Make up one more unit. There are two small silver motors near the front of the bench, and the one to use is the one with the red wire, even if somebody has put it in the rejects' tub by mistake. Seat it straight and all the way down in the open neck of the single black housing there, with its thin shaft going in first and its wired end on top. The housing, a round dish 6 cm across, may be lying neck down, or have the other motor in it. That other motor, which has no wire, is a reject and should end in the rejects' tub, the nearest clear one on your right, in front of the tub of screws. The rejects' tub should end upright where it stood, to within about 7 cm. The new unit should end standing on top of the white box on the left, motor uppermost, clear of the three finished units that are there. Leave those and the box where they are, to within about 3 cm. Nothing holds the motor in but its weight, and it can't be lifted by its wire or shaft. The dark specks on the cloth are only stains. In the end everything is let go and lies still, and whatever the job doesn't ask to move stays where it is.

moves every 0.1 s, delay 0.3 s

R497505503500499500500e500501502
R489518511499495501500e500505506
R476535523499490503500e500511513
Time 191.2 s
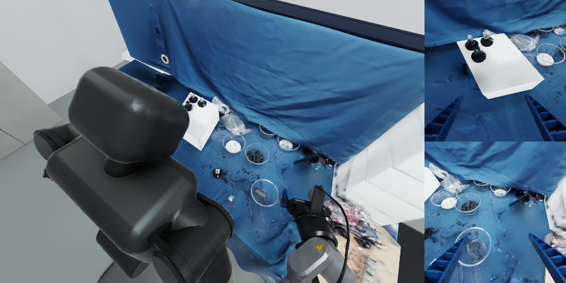C557 R587670305519558579598497478101e519648217 L436673408561559553565500424101e362653319

R462547535499484505500e500515520
R448556544499480505500e500518525
R434559549499476504500e498519528
R420557551500473504500e497519531
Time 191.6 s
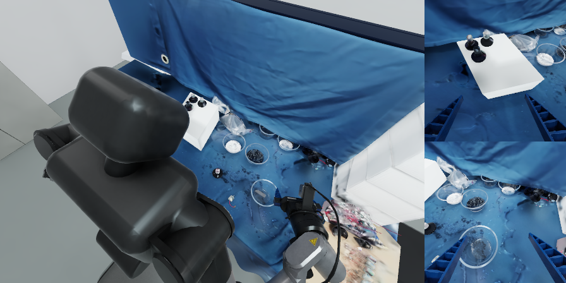C557 R578683313507559580600499492101e519651222 L436673408561559553565500424101e362653319

R412552549501471503500e497517532
R409545543501471501500e496515532
R413536534502472500500e496512529
R423527526502475500500e497509526
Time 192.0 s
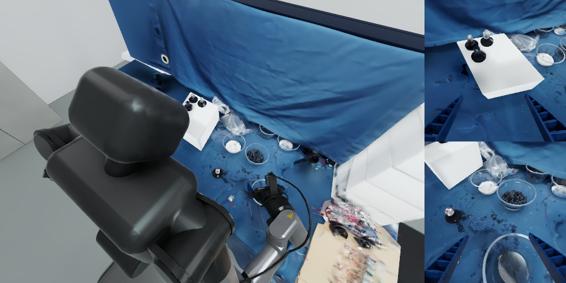C557 R547706332475559576595502530101e518658233 L436673408561559553565500424101e362653319

R441519516502481500500e497507520
R464510509502489500500e498504512
R485504503500496500500e499501504
R496501501
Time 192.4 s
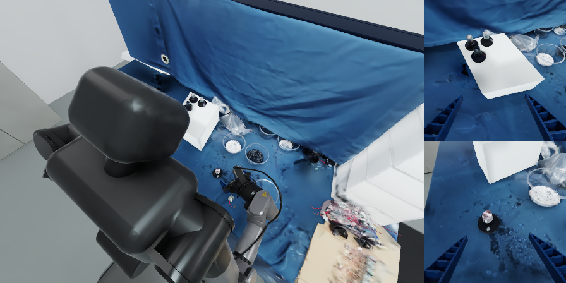C557 R516718343450558565579500561101e516662243 L436673408561559553565500424101e362653319

hold
hold
hold
R495507510e499502509
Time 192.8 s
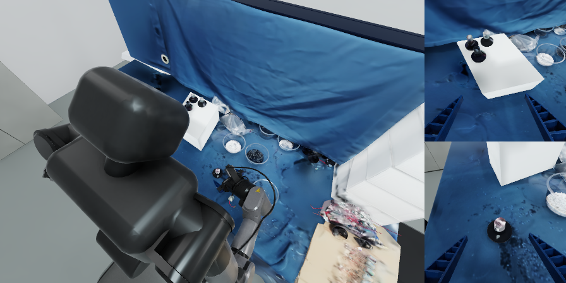C557 R513719344448558563577500564101e516663246 L436673408561559553565500424101e362653319

R485518526e496506523
R480520530e495506527
R487509517e497503515
R497502504
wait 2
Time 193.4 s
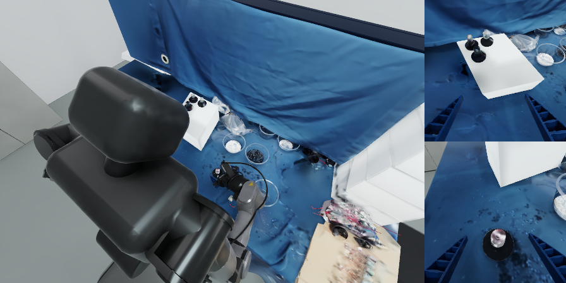C557 R507725353448557563577500564101e515665252 L436673408561559553565500424101e362653319

hold
R501501499500500500460
R501501499500500500460
R501500500500500500460
R500499500500500500460
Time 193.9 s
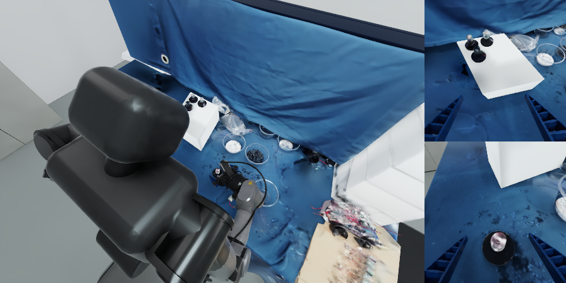C557 R507725353448557563577500564095e514665252 L436673408561559553565500424101e362653319

R500500500500500500460
R500500500500500500460
R500500500500500500475
R500500500500500500477
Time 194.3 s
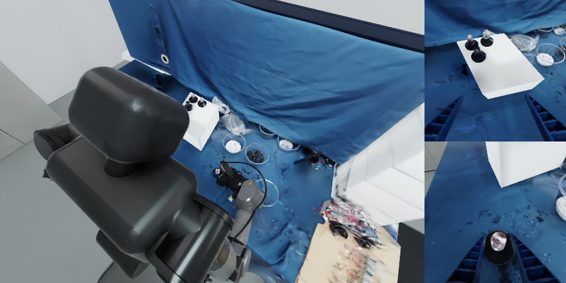C557 R507725353448558563577500564033e514665253 L436673408561559553565500424101e362653319

R500500500500500500477
R500493500500500500477
R500486500
R500480500
R500479500
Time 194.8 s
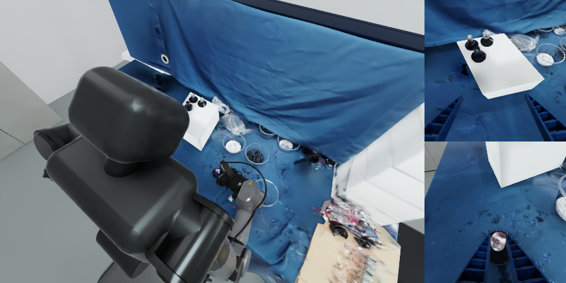C557 R507724353448557563577500564024e515665252 L436673408561559553565500424101e362653319

R500477500
R500475499
R501485499e507497494
R501496500e506498497
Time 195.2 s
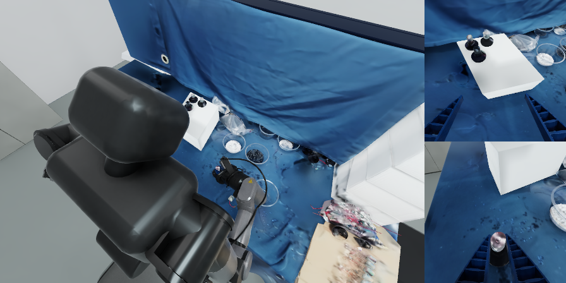C557 R507715353448557563577500564024e516664250 L436673408561559553565500424101e362653319

hold
hold
hold
hold
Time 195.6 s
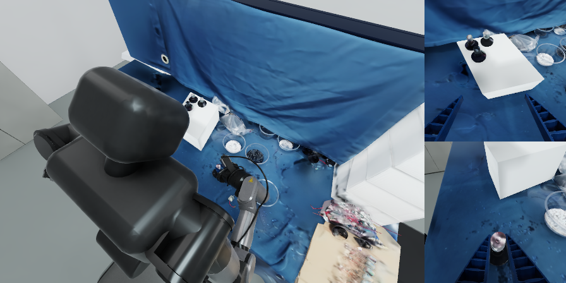C557 R507712353448558563577500564024e518663249 L436673408561559553565500424101e362653319

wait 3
R501499498500498499490e504499500
R506499494499493494490e515494501
R513500489497486487490e530488503
R523500483496481482490e542480505
R534498478494478478490e550472506
R546496472492478476490e553464507
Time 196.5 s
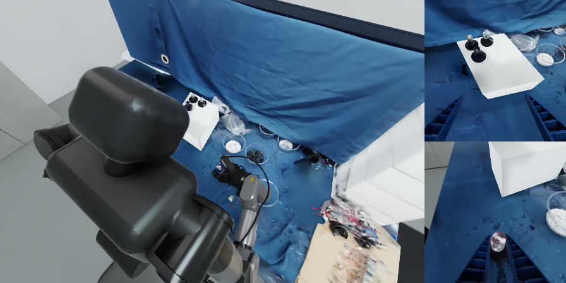C557 R509712350447563556570495571024e525660249 L436673408561559553565500424101e362653319

R557492470491479475490e550458506
R564488467489481475490e545454505
R565483467489485476490e538453503
R559481471490489480490e529457501
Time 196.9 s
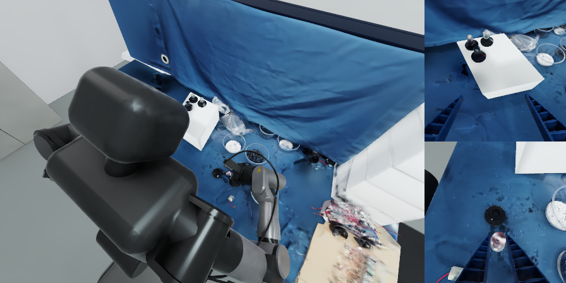C557 R527711338457584533541486590024e543647251 L436673408561559553565500424101e362653319

R547482476492492485490e520466500
R529487486495495491490e511479500
R511495494498498496490e504492500
R502499499
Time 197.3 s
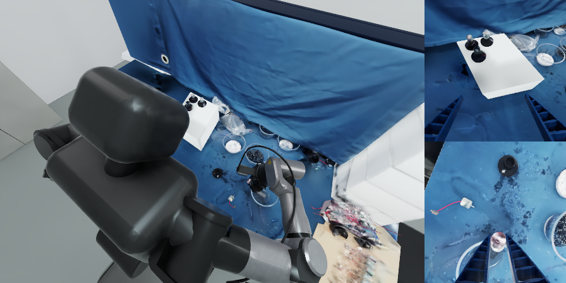C557 R551704326480597514522491597024e556632252 L436673408561559553565500424101e362653319

hold
hold
hold
R508518497498499497490e498505504
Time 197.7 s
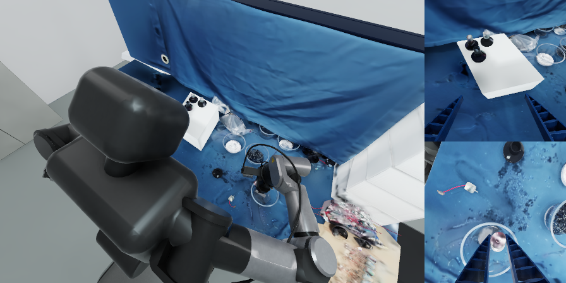C557 R554703325482598512520491598024e557629252 L436673408561559553565500424101e362653319

R524557490494497490490e493517511
R533584479490493486490e488525517
R524569476490492488490e489521514
R509531487495496495490e495510506
R500506499
R499500502
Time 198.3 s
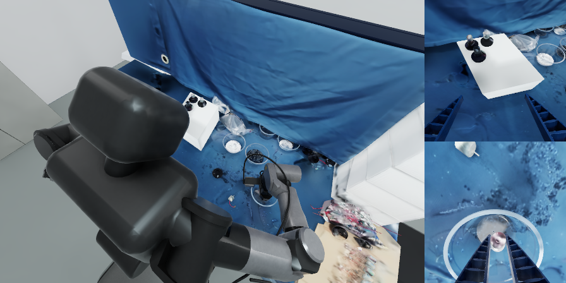C557 R566729318499600500511500599024e555634256 L436673408561559553565500424101e362653319

R499500502
R499500502
hold
hold
hold
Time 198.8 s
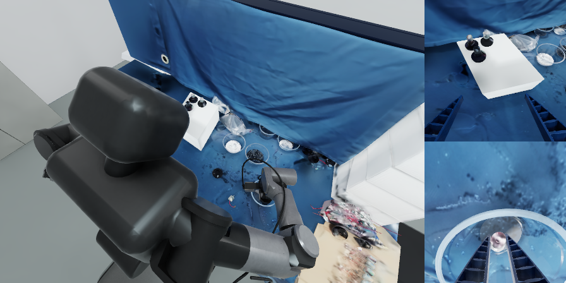C557 R566730318500600500510500600024e554636257 L436673408561559553565500424101e362653319

hold
R500499500500500500525
R500499500500500500525
R500500500500500500521
R500500500500500500505
hold
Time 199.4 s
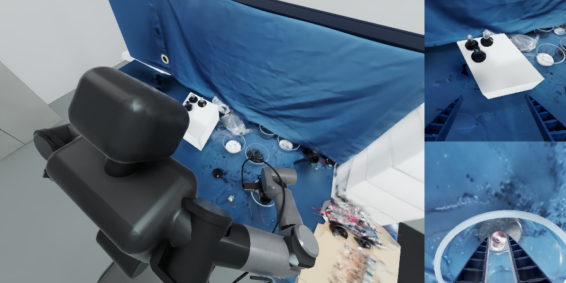C557 R566730318500600500510500600043e554636258 L436673408561559553565500424101e362653319

hold
R500493500
R500487500
R501485500
R501485500
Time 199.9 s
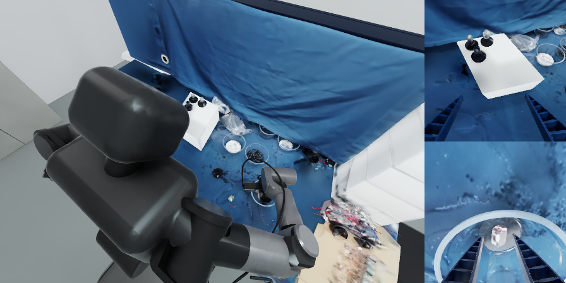C557 R566730318500600500510500600048e554636257 L436673408561559553565500424101e362653319

R501484500e510483499
R501484500e511480500
R503485498
R501485499
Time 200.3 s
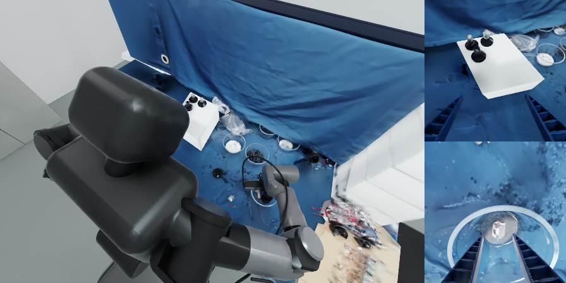C557 R565723318499600500510500599048e556632256 L436673408561559553565500424101e362653319

R500485499
R501484500
R501482500e508480500
R501479500e509476501
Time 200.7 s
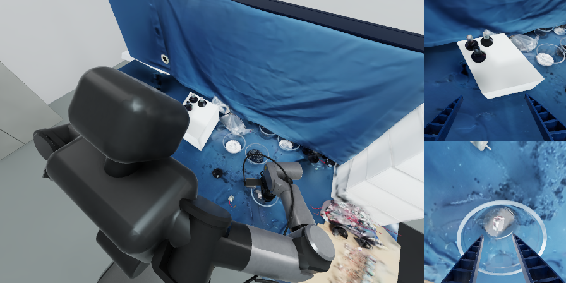C557 R565717318500600500510500600048e559626256 L436673408561559553565500424101e362653319

R503477499
R502477499
R501486500
R501495501e502493501
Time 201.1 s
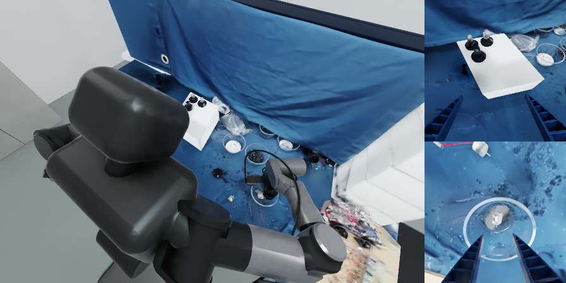C557 R566709318500600500510500600048e561620255 L436673408561559553565500424101e362653319

Re502495501
hold
hold
hold
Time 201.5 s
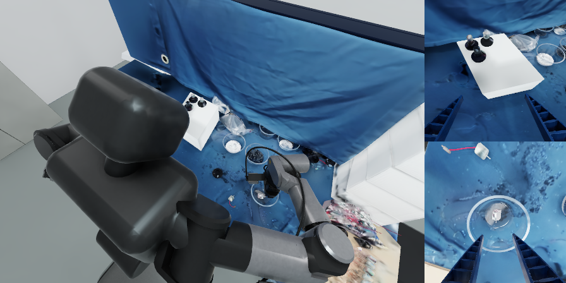C557 R566705318500600500510500600048e562617255 L436673408561559553565500424101e362653319

R495503500500500502500e500500501
R483508504501500506500e499503503
R467514510503501512500e499506505
R452519516505502518500e498508508
R443520519505504521500e497510510
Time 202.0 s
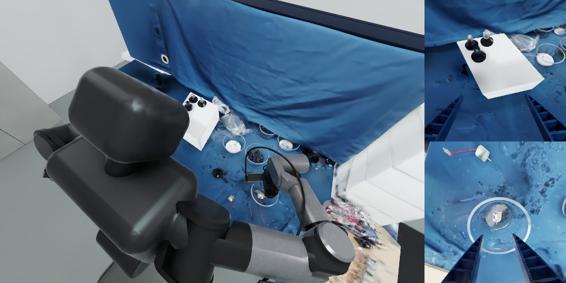C557 R563706319496600501510500600048e562617256 L436673408561559553565500424101e362653319

R439518522506507522500e497512511
R439515525507509523500e496512512
R444512526506511522500e495513513
R453511528505514520500e495513514
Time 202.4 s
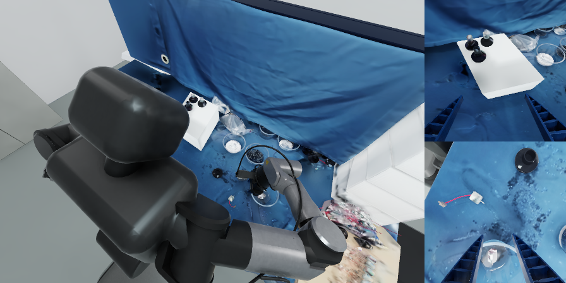C557 R539713327467594511517495598048e561621259 L436673408561559553565500424101e362653319

R462510528504516517500e495512513
R473511525502516513500e495511512
R482512522501515510500e495510512
R490512518500513507500e495508510
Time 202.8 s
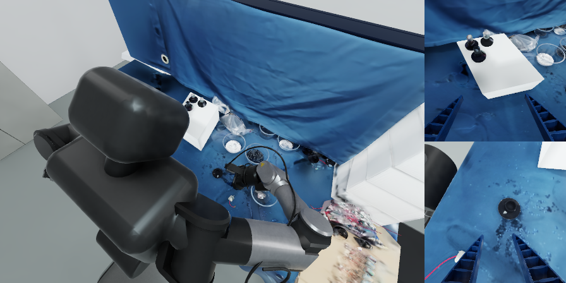C557 R519717339444578528539495592048e559626264 L436673408561559553565500424101e362653319

R495510512500510504500e496506507
R498506507500506502500e498503505
R500503502e499501503
hold
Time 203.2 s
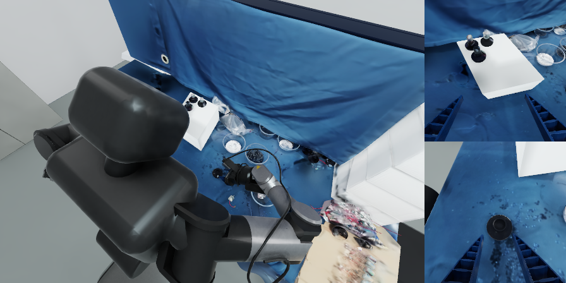C557 R514721347442572539555499583048e558629267 L436673408561559553565500424101e362653319

hold
hold
hold
hold
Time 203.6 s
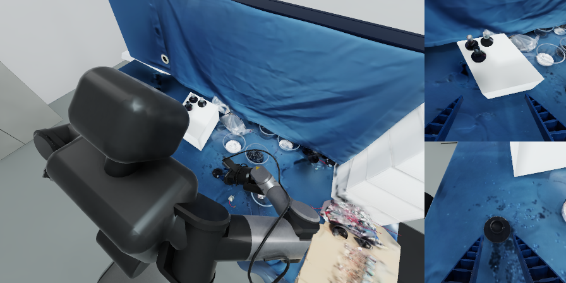C557 R513722348443571541558500581048e556630269 L436673408561559553565500424101e362653319

hold
R494508504e496507506
R482520512e488518516
R478523513e486520518
R487513505e492511510
R498504500
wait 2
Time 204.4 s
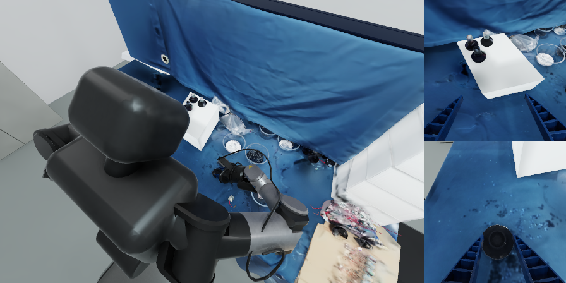C557 R507728352443571541558500582048e553634273 L436673408561559553565500424101e362653319

hold
R500501499500500500460
R500500499500500500460
R500500500500500500466
R500500500500500500469
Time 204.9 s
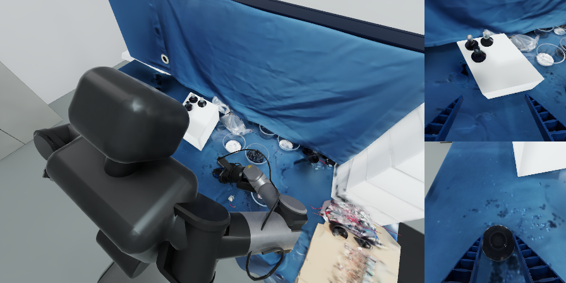C557 R507728352443571541558500582035e553635273 L436673408561559553565500424101e362653319

R500500500500500500469
R500500500500500500469
R497495506e500499505
R491481524500500502490e500492517
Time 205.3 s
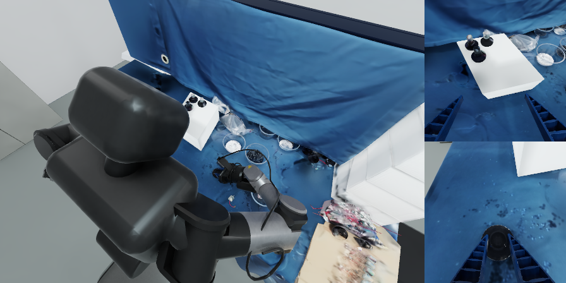C557 R507728352443571541558500581032e553634275 L436673408561559553565500424101e362653319

R482462545501499503490e500483533
R475446559502499502490e499472544
R470438560e497464548
R466436554e494459547
R468441544501498499490e491459541
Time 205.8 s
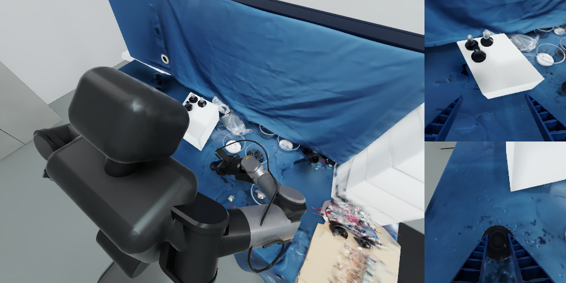C557 R501716366441569541560503580032e553628284 L436673408561559553565500424101e362653319

R474453531e490465532
R483470519e493477519
R493488507e496490508
R498497501
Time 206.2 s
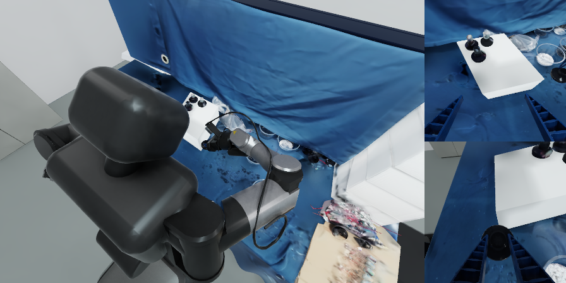C557 R490696383440569541559503580032e551616298 L436673408561559553565500424101e362653319

hold
hold
hold
hold
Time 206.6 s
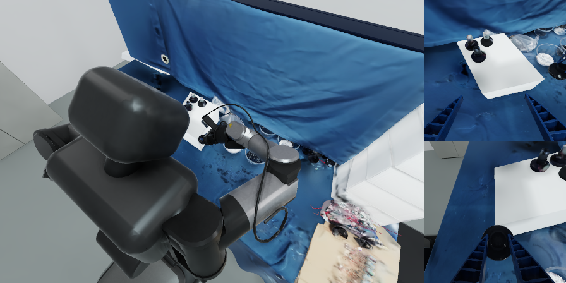C557 R487691386441569541558502581032e549611302 L436673408561559553565500424101e362653319

hold
R498500504e497500504
R495502514499500499490e489502512
R491503525e480504522
R485501534500500499490e472505527
R482500537501500498490e466505529
R478498536e463505528
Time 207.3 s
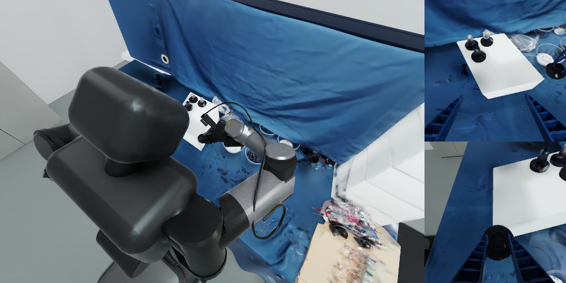C557 R485691391441570540558503581032e544612307 L436673408561559553565500424101e362653319

R477497531501499499490e464504524
R480496524e469503518
R487497514e481501511
R495499506e492500504
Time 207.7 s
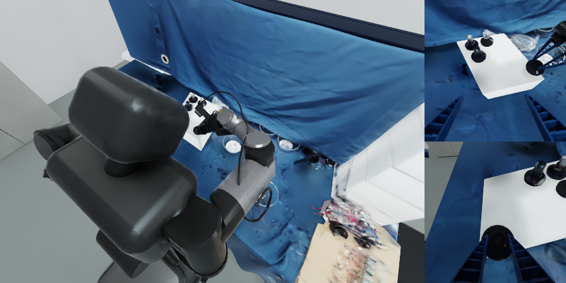C557 R477691405442571541558501581032e533613316 L436673408561559553565500424101e362653319

hold
hold
hold
hold
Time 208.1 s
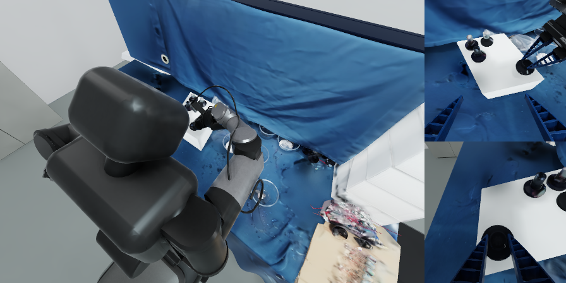C557 R474690409442570541558500581032e526614320 L436673408561559553565500424101e362653319

hold
R500505500e497503500
R500516500e493512500
R500520499e491515500
R499512499e495509499
R499502500
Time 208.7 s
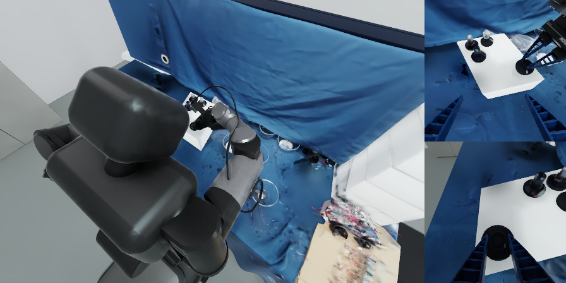C557 R474693409442571541557499582032e525615320 L436673408561559553565500424101e362653319

hold
hold
hold
hold
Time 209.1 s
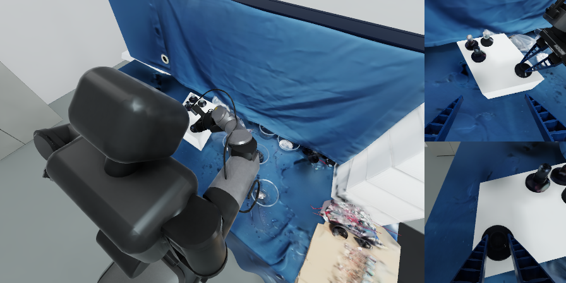C557 R474695409442571541558500582032e523618320 L436673408561559553565500424101e362653319

R500501500500500500514
R500501500500500500513
R501500500500500500511
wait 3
R498493500e503497500
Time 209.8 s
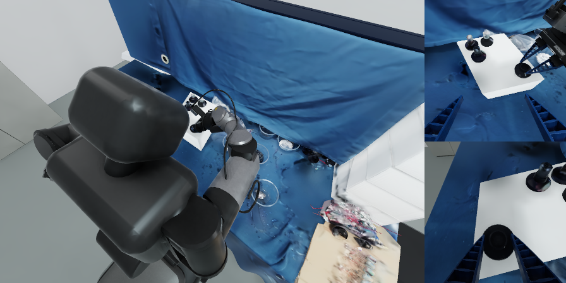C557 R474696408442571541558500582043e524618320 L436673408561559553565500424101e362653319

R494476498498499502500e509490499
R492453498498498503500e515483497
R496435501e519477495
R501428504503499500500e520476494
R505434505504500498500e516479494
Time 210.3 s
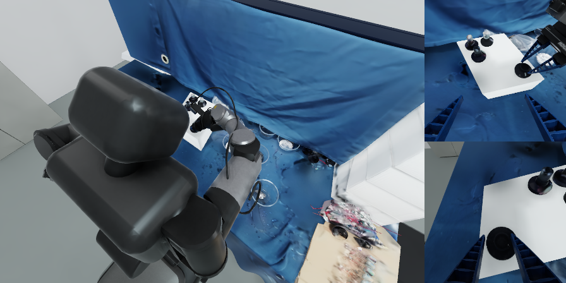C557 R472687407441571538557504582043e527614320 L436673408561559553565500424101e362653319

R506455504503501498500e511486495
R502479502e505494498
R500495501
hold
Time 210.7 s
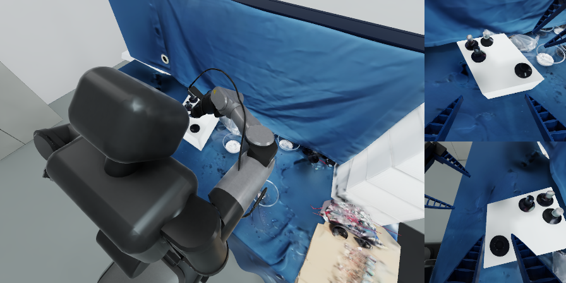C557 R474663408442571540557500582043e532607318 L436673408561559553565500424101e362653319

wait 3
R502504497501499499500e503501498
R510515490501497495500e507504495
R522532479500493488500e512508490
R531547467499489483500e516512486
